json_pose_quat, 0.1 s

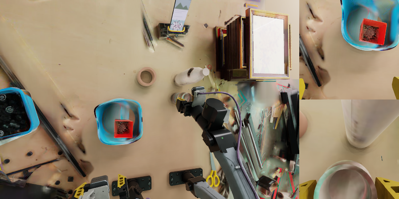R 438 -100 122, 58 8 -81, 12 -99 -1, 60. L 185 265 269, 46 3 -89, 11 -99 2, 93. Camera 442 216 723, -1 -23 -97, -2 -97 23
{"right": {"position": [0.438, -0.100, 0.122], "rotation": [0.024, -0.949, -0.055, -0.308], "gripper": 0.060}, "left": {"position": [0.185, 0.265, 0.269], "rotation": [0.002, -0.970, -0.055, -0.237], "gripper": 0.093}}

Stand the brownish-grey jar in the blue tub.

{"right": {"position": [0.444, -0.105, 0.127], "rotation": [0.014, -0.949, -0.053, -0.312], "gripper": 0.019}}
